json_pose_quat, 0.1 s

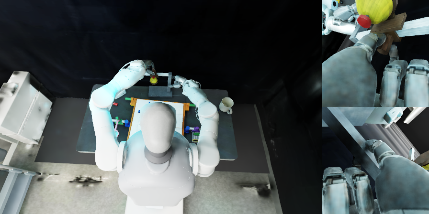R 659 -69 129, 7 71 -70, -100 9 0, 23, tips -45 -81 198, -43 -113 198, -24 -78 97, -3 -79 92, 16 -86 81. L 659 54 273, 7 -37 -93, 99 16 1, 16, tips -42 85 192, -42 111 192, -24 80 99, -4 81 93, 14 86 82. Camera -173 -13 1281, 47 1 -88, 2 -100 1
{"right": {"position": [0.659, -0.069, 0.129], "rotation": [0.284, -0.621, 0.683, 0.259], "gripper": 0.023, "thumb": [-0.045, -0.081, 0.198], "index": [-0.043, -0.113, 0.198], "middle": [-0.024, -0.078, 0.097], "ring": [-0.003, -0.079, 0.092], "little": [0.016, -0.086, 0.081]}, "left": {"position": [0.659, 0.054, 0.273], "rotation": [0.147, 0.636, 0.748, -0.119], "gripper": 0.016, "thumb": [-0.042, 0.085, 0.192], "index": [-0.042, 0.111, 0.192], "middle": [-0.024, 0.080, 0.099], "ring": [-0.004, 0.081, 0.093], "little": [0.014, 0.086, 0.082]}}

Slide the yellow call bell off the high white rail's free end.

{"right": {"rotation": [0.284, -0.621, 0.683, 0.258], "gripper": 0.012, "thumb": [-0.045, -0.080, 0.198]}, "left": {"position": [0.661, 0.095, 0.273], "gripper": 0.000}}
